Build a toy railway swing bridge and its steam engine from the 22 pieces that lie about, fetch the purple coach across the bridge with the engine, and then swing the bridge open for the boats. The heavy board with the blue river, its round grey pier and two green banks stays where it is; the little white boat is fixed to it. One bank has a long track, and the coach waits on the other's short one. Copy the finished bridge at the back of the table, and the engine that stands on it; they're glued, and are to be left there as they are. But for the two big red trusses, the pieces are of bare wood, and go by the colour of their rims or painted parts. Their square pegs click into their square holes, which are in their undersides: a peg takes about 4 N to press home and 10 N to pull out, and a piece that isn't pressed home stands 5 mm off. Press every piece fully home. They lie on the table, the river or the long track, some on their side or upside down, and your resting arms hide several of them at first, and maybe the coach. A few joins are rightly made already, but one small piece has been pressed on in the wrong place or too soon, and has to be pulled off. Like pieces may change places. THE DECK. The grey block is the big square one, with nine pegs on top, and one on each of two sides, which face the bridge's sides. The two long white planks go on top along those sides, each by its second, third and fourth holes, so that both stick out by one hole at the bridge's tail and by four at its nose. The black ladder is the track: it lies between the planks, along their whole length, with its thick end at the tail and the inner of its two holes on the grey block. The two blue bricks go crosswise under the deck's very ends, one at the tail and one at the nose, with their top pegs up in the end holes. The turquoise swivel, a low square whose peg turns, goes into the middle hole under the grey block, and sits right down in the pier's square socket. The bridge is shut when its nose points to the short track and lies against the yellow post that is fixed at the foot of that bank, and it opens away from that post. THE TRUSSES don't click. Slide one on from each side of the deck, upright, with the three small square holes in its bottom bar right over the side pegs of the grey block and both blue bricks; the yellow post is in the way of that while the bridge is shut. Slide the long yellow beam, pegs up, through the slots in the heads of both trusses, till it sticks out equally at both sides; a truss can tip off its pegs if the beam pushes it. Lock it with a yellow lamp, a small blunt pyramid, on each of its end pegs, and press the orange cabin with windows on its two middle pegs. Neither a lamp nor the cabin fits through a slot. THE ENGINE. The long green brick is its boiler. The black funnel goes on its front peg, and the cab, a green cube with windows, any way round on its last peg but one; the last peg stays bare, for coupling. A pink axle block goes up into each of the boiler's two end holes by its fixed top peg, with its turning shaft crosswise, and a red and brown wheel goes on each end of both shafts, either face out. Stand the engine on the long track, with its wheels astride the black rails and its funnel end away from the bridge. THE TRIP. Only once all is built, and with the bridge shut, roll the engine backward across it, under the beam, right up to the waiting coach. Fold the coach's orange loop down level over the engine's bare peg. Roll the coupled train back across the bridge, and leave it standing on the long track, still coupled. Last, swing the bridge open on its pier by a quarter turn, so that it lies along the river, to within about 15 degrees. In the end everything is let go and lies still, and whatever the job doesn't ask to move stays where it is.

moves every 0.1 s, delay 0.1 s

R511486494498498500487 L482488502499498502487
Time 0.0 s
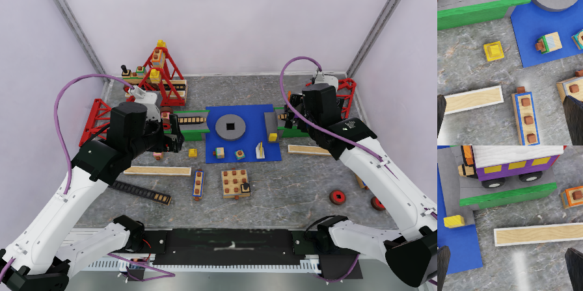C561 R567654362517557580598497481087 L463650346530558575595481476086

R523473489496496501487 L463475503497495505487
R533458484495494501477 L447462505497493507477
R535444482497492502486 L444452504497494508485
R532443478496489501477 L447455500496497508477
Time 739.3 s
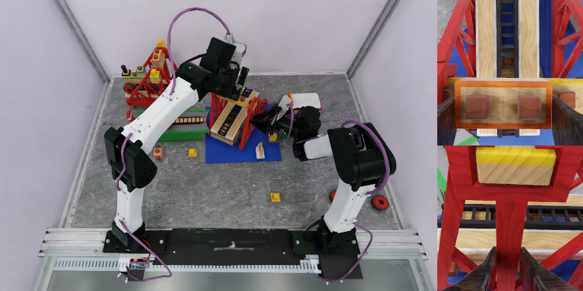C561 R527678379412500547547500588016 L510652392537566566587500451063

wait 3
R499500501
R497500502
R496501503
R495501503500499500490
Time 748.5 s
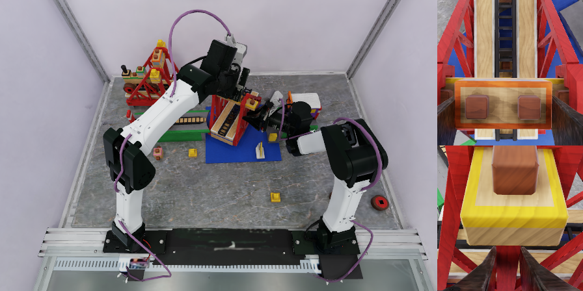C561 R521678383411500546546501589016 L511652392537564568588500452063

L499516501497498501490
L500516501497498501490
L500516501497498501490
L499514501497498501490
L499514501497498501490
L499513501498498501490
L499512501498498501490
L499511501498498501490
L499510501
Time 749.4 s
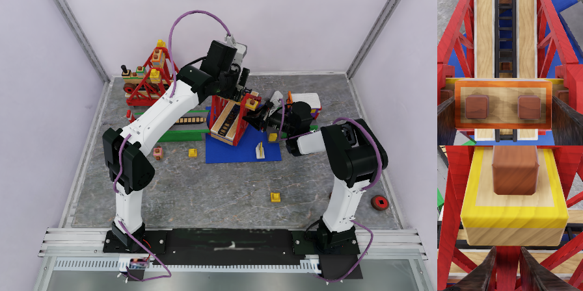C561 R521678383411500546546501589016 L511652392537563568588500452063

L499509501
L499508501
L499507501
L499506501499499501490
L499505501
L499504501
L499503501
L499502501
L499501501500499500490
L499500501
L499499502
L499498502
L499498501
L498496502
L499496502
L499496502
L498497502
L498496502
L498496502
L499496502
L498497502
L498497502
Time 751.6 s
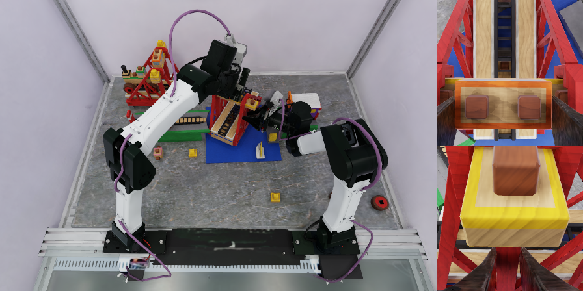C561 R521678383411500546546501589016 L511652392537564567588499453063

L498497502
L499497502
L499497502
L499497502
L499497502
L499497502
L499497502
L499497501
L499497501
L500497501
L499497501
L499497501
L500497501
L500497501
L500497501
L500497501
L500497501
R500500500500500500508 L501497500
L501498500
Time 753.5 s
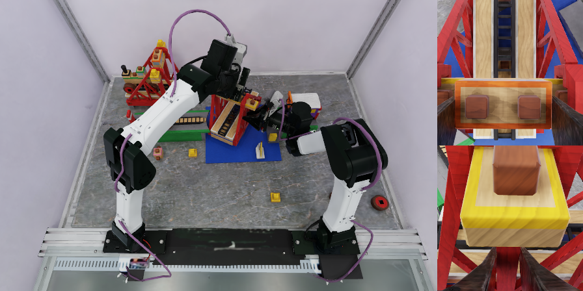C561 R521678383411500546546501589016 L511652392537564567588499453063

R500500500500500500525 L501498500
R500500500500500500524 L500498501
R500502499499499500518 L500498501
R500504498497499499500 L500498501
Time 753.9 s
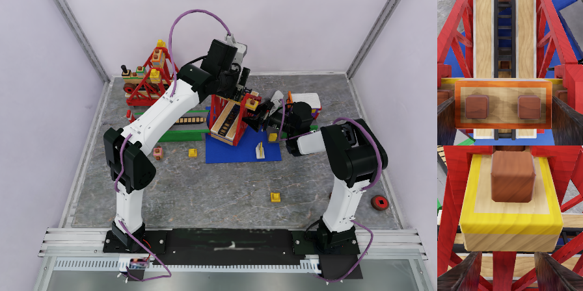C561 R521677384412498547547499588039 L511652392537564567588499453063

R500505498497499499500 L501498500
R500505498497499499500 L500498500
R500505498497499499500 L500498500
R500504498
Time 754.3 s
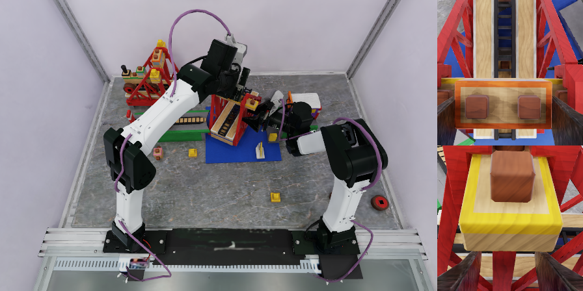C561 R521677384412499547547499588040 L511652392537564567588499453063

R500503498 L500498500
R505497497 L500498500
R511491495
R521481490
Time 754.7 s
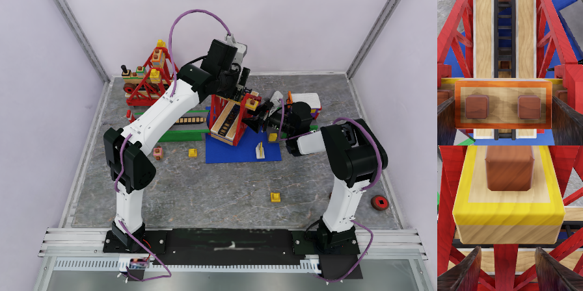C561 R521679383412501547547502588040 L511652392537564567588499453063

R529471485 L501498500
R524473488
R514481492
R503496495
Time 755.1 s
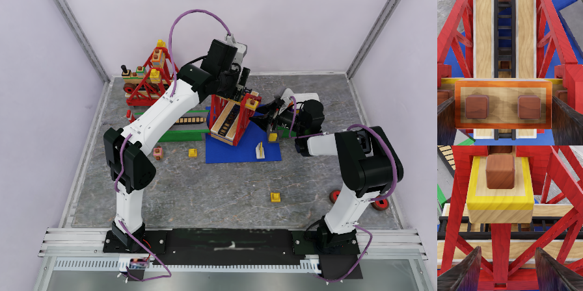C561 R528671381412500548548500588040 L511652392537564567588499453063

R500505495
R501504497
R501503497
R501502498
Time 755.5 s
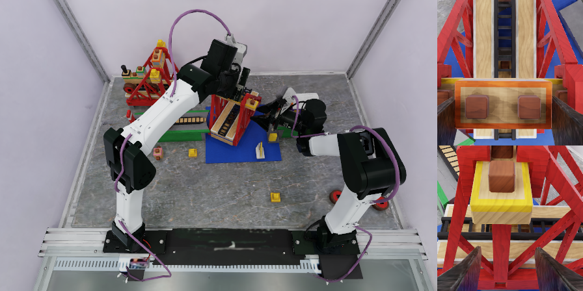C561 R529671380412500547547501588040 L511652392537564567588499453063

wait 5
L499499501
hold
L499499501
L500500501
hold
hold
hold
hold
L500501500
hold
L500502500
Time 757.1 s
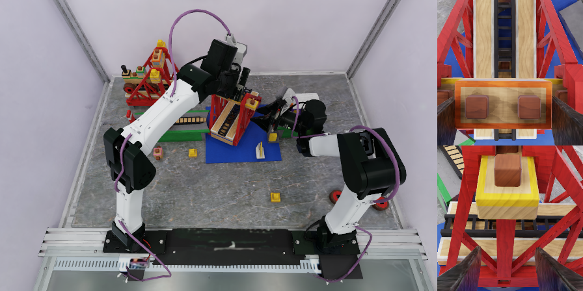C561 R529671380411500547547501589040 L511652392537564568588499452063

L499502499
L498503500
L497502500
L497502500
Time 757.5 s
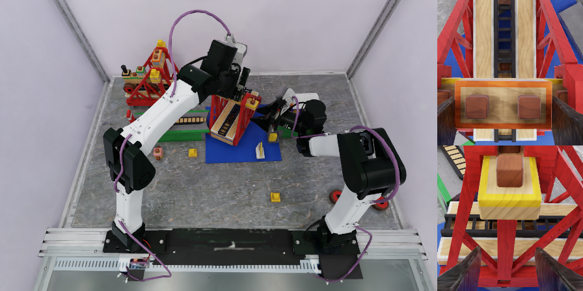C561 R529671380411500547547501589040 L511652392537563568588499452063

L497502500
L497503500
L497502500
L497502500
L498502501
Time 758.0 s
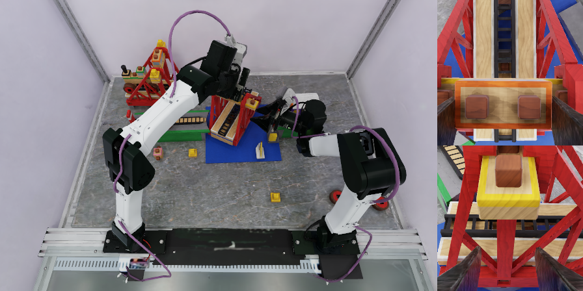C561 R529671380411500547547501589040 L511652392537563568588499452063

L498502501
L498502500
L498502500
L498502500
L498502500
L498502500
L499502500
L499502500
L499502500
L499502500
L499502500
L499502500
L499502500
L499502500
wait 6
L500502499
L500502499
L500503499
L500503499
L500503499
L500503500
L500503500
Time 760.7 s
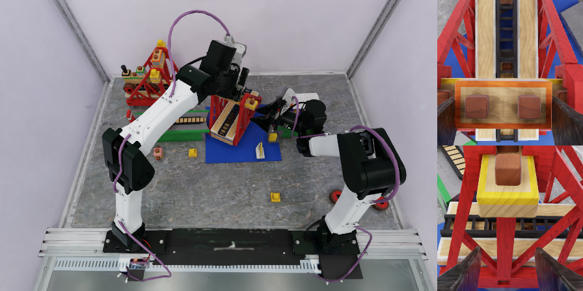C561 R529671380411500547547501589040 L510652392537563568588500452063

L501503499
L501503500
L501503500
L501503500
L501503500
L501503500
L501503500
L501502500
L501503500
L501502500
L501502500
L500502500
L501502500
L500502500
L500502500
L500502500
L500502500
hold
L500502500
L500502500
hold
L500502500
hold
hold
hold
L501502500
L501502499
L502502499
L502502499
L503502498
L503502498
L503502498
L503502498
L503502498
L503502498
L502502499
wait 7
L500500500500500500508
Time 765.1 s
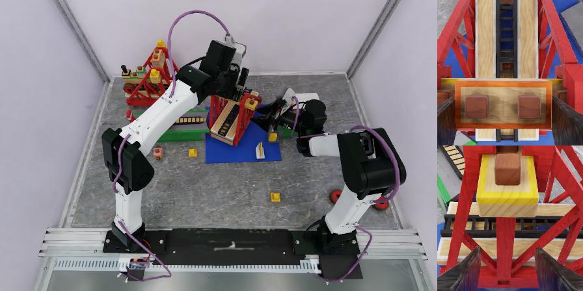C561 R529671380411500547547501589040 L510652392537563568588500452063

L500499500
L500499500500500500517
L500499500500500500516
L500499500500500500513
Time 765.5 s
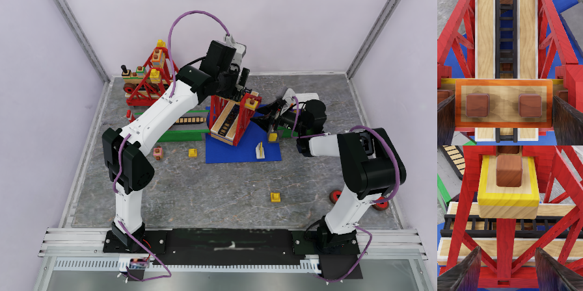C561 R529671380411500547547501589040 L511652392537563568588499453071

L499498499
L498499499
L498498499
L498499499
L497493496
L496487492
L493475487
L490462481
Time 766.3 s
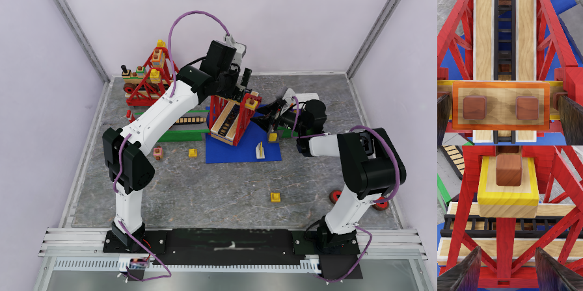C561 R529671380411500547547501589040 L511652392537563568588499453078

L491463483
L493470487
L494481490
L494483492
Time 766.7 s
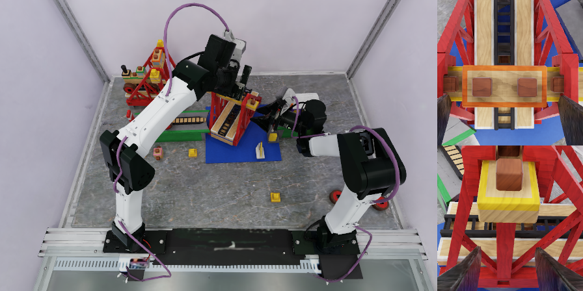C561 R529671380411500547547501589040 L510648389537565567588499452078

L495481494
L496480494503500499500
L497479495504500498500
L497479496504500498500
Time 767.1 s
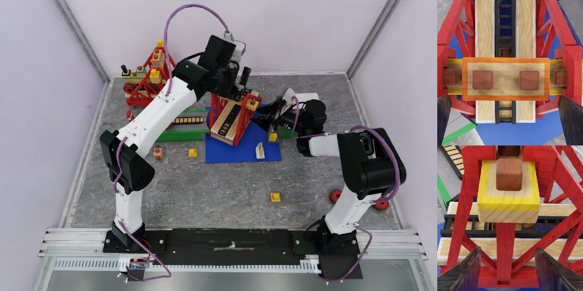C561 R529671380411500547547501589040 L509648388536566566588500452078

L498481498504500498500
L499488500502499498500
L500498501
L501506501
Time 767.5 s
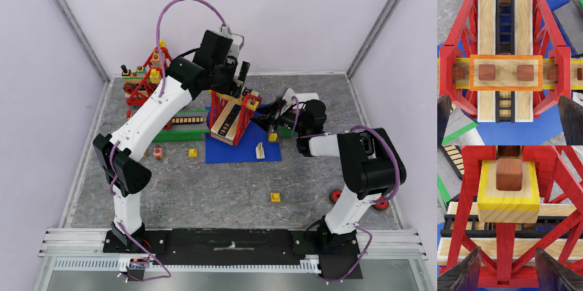C561 R529671380411500547547501589040 L508641387538562569588499453079

L500509501
L501509501
L501508501
L501508502
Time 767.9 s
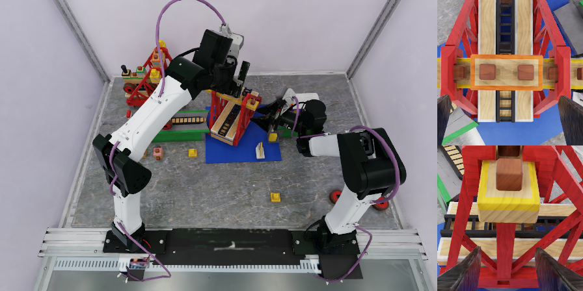C561 R529671380411500547547501589040 L508641387538562569588499453079

L501508502
L501508501
L501507501
L501507501
L501507501
L501507501
L501506501
L500504501
hold
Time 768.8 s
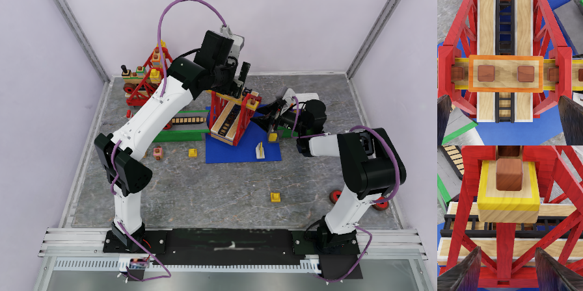C561 R529671380411500547547501589040 L509643388537563568588499453079

hold
hold
R506500488
R512501476
R516502463499500497500
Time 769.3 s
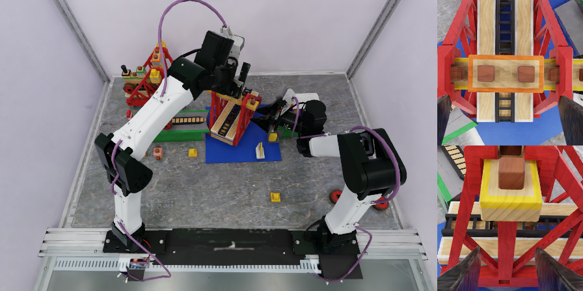C561 R529672378412501547547501588040 L509643388537563568588499453079

R518502460499501494500
R515506458497500488500
R512515457494499484500
R511525460490499482500
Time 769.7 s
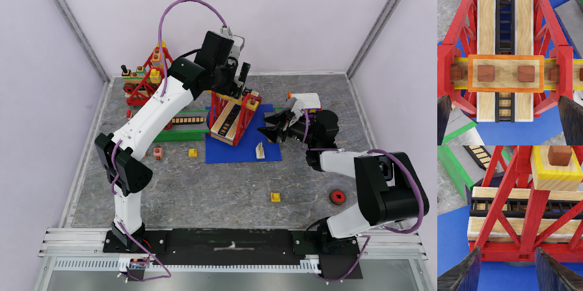C561 R534668366412503548547496588040 L509643388537563568588499453079

R512536458487498480505
R513544456484498478505
R513544460484498480500
R513543457484496478500
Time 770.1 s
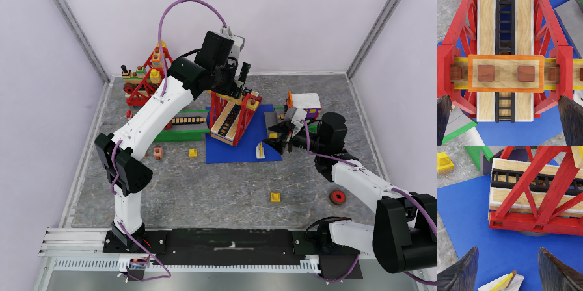C561 R537668355413518546545490589044 L508643388537563568588499453079

R513543454484494477500
R510537460485494480500
R511531459487492480500
R512527458488490479500
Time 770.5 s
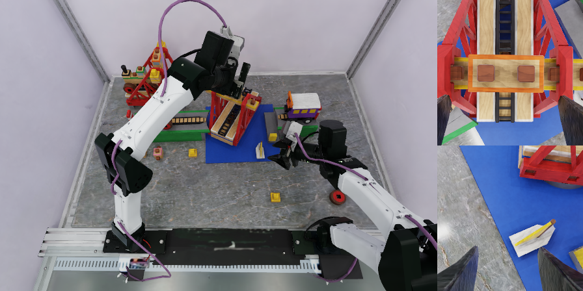C561 R541677343417538541540491591044 L508643388537563568588499453079

R510522465490491482500
R511522461490489482500
R512524458489487481500
R510520465490489484500
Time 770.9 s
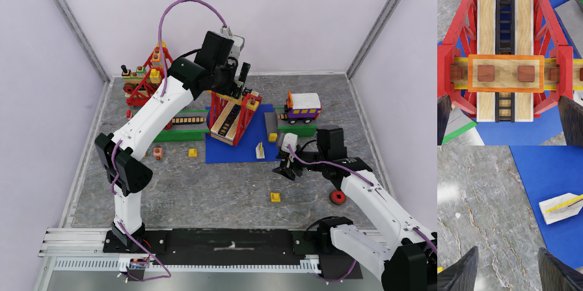C561 R544682334421553531531491595044 L508643388537563568588499453079

R510521463490486484500
R511521464491486485500
R510519466491487486500
R508520470492488488500
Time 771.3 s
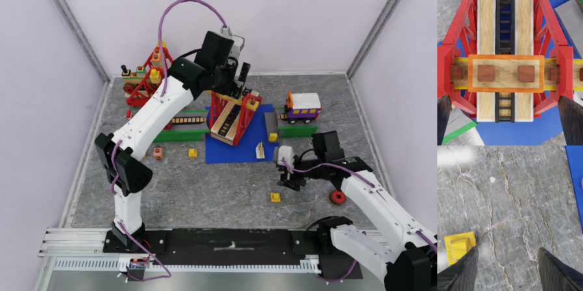C561 R546688324427566519519493598044 L508643388537563568588499453079

R507519476493490491500
R506519479493491492500
R506520480492493493500
R505521479491494494500
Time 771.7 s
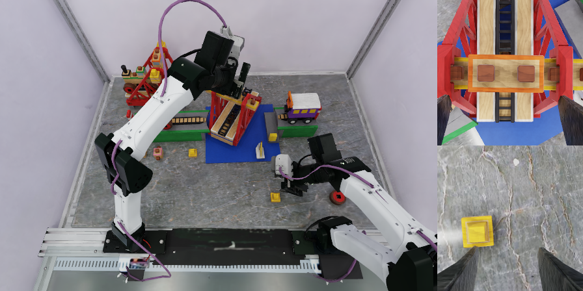C561 R548690320431571512510492599044 L508643388537563568588499453079

R505522480491494495500
R504520480491495495500
R504519481491495495500
R504518481491495495500
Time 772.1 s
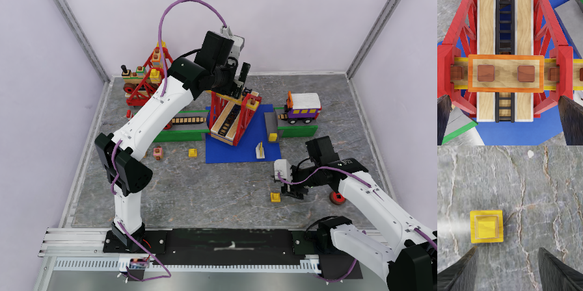C561 R549694318433573509506493600044 L508643388537563568588499453079

R504517483491496496500
R503515484491497496500
R502512485491497497500
R502510486492498497500
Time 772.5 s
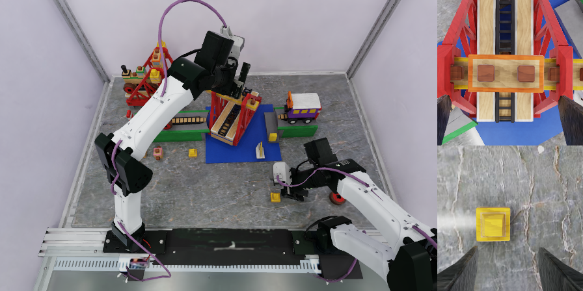C561 R549696317434575507503494600044 L509643388537563568588499453079

R502510486492498498500
R502509486492498498500
R502509487493498498500
R501506490495499499500
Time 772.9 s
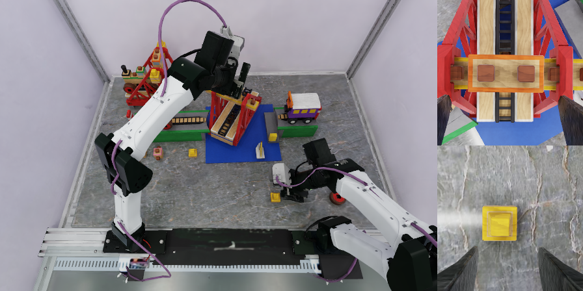C561 R550697315435576503502497600044 L509643388537563568588499453079

R500502495
hold
hold
hold
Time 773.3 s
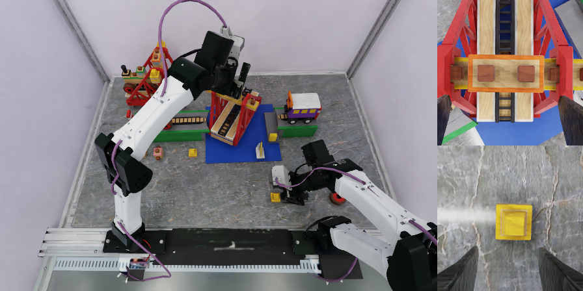C561 R550698313436577500502501600044 L509643388537563568588499453079

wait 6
R496507503
R494513504
R492517505
R493515505
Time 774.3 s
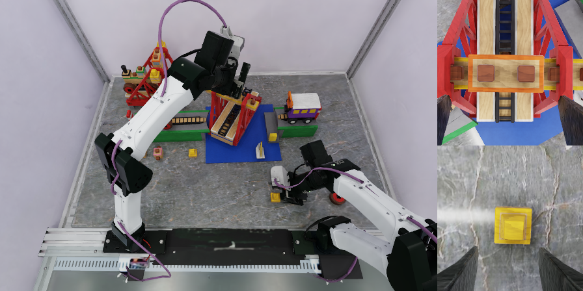C561 R549700313436577499500501600044 L509643388537563568588499453079

R494511507
R494509507502503500500
R495510505
R496511504
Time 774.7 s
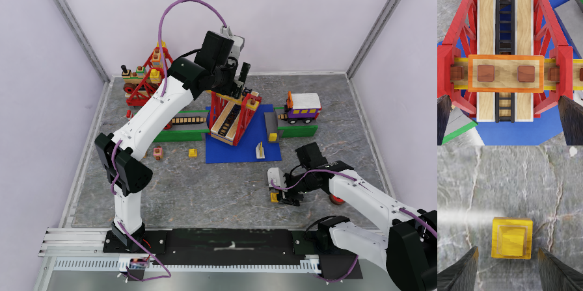C561 R547704313435576499500501600044 L509643388537563568588499453079

R498511504501503499500
R498511505501503499500
R498509504502502499500
R499507505
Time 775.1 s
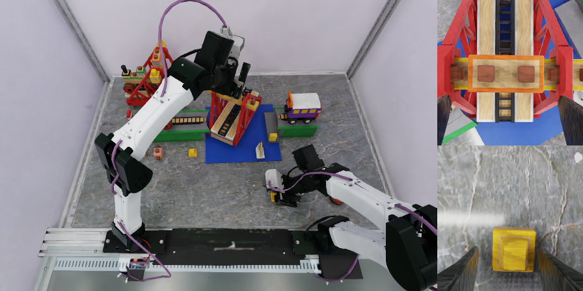C561 R546706313435576498500502600044 L509643388537563568588499453079

R501505504502502499500
R501503504501503499500
R502503503500503498500
R502503503500503498500
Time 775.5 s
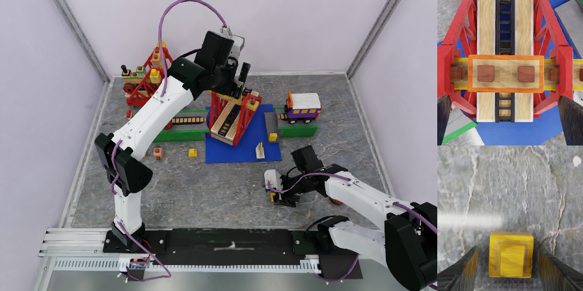C561 R545707314434576499500501600044 L509643388537563568588499453079

R502503503
R502503502
R501502501
hold
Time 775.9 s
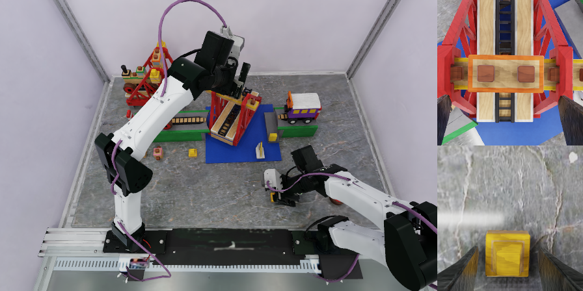C561 R546708314435576501502501600044 L509643388537563568588499453079

hold
hold
R500500500500499500473
R500500500500499500473
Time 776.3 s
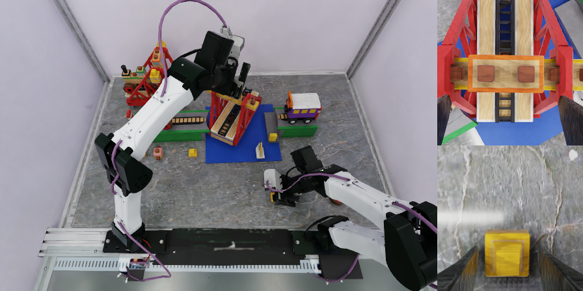C561 R546708314436577501502501600041 L509643388537563568588499453079

R500500500500499500481
R500500500500499500488
R500500500500499500488
R500500500500499500488
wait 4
R500485501 L493495491
R499470502500500500490 L485492484499499501500
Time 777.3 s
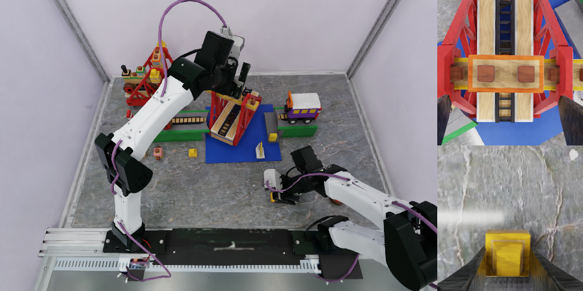C561 R546708314436577501502501600031 L509643388537563568588499453079

R499469503 L485490483
R497462511502501501490 L475489480500497500500
R496464512501502500490 L467494477499495500500
R497468512 L465502478498494501500
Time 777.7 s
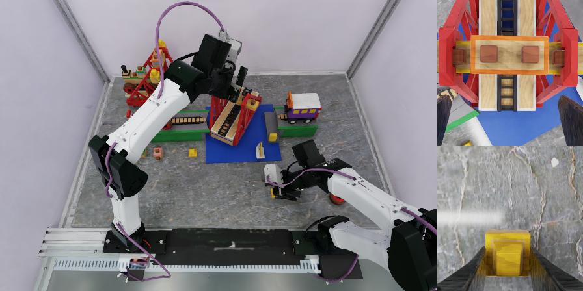C561 R545700316436577502502500600031 L505645383536566566588500453079

R496469514499503499490 L463502481498493501500
R497472512498504499490 L461503485499492500500
R497473513497504499490 L458507483498492501500
R496466517498505499490 L457508482498492501500
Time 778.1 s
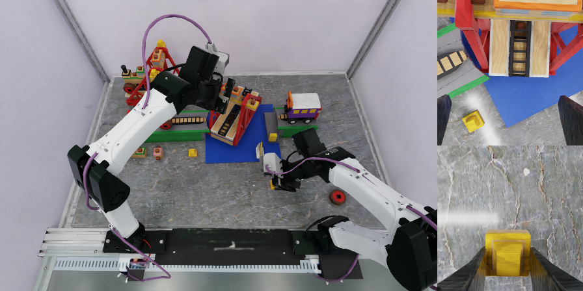C561 R543692321436577503504499600031 L495649375531570564590500456079

R495461520498505499490 L459506482499492501500
R495457522499506499490 L460507481499492501500
R497469514499505499490 L471503487499493500500
R497471514498505499490 L471504488499493500500
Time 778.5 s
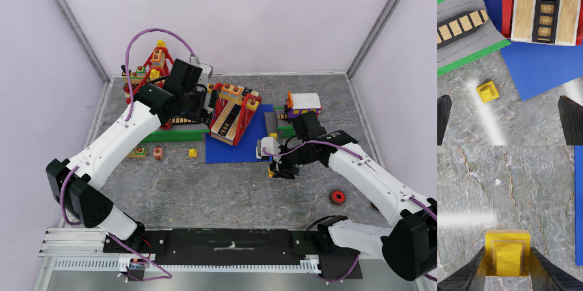C561 R541681329436577506507498600031 L483654368526573563592500461079

R497471517497506498490 L470506488499493501500
R494463525498506499490 L463513483497493502500
R495467522499506499490 L469508485498494501500
R495469521499506499490 L468507485498494501500
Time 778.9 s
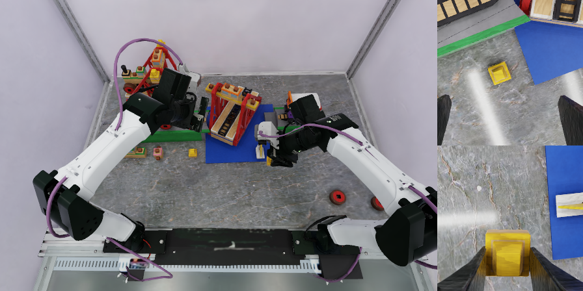C561 R539672336437577508511499599031 L475657364522575562594500466079

R496470521498507499490 L467509482497494501500
R494465527498508499490 L463515479495494501500
R495472521499506500490 L471510483496495501500
R496472520499507500490 L472511482496496501500
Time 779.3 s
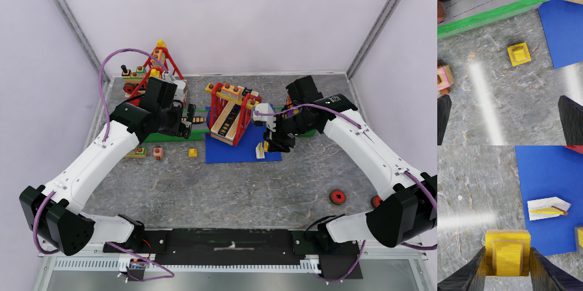C561 R536664344438577511515499599031 L465660359517577562596501473079

R496472520498507499490 L471513479494497501500
R495465528499509499490 L464519474493496502500
R496471522500507500490 L471514479494497502500
R497473520499508500490 L484509482496501501500
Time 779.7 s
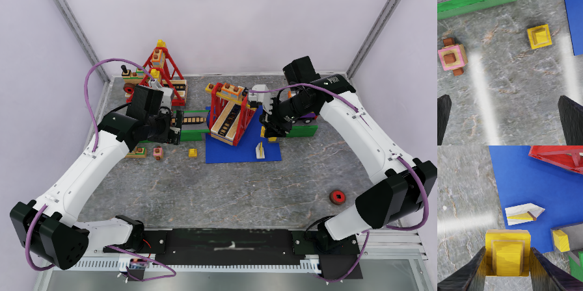C561 R534656353438577514521499598031 L457664355513578561598500478079

R497472520498508499490 L494505485498503500500
R495466528499510500490 L497505485499504500500
R497474521499508500490 L496504488499503500500
R499476518498509500490 L510494496503506499496
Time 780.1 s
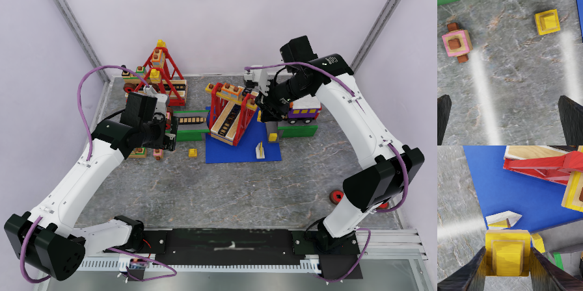C561 R531648362439577518526498596031 L454665351514579560597500478079

R499474519498510499490 L524486503506509498500
R496466529499511500490 L535481508509512496500
R498475521499509500490 L530482508508510497500
R498488519497511500490 L531477513510509496492
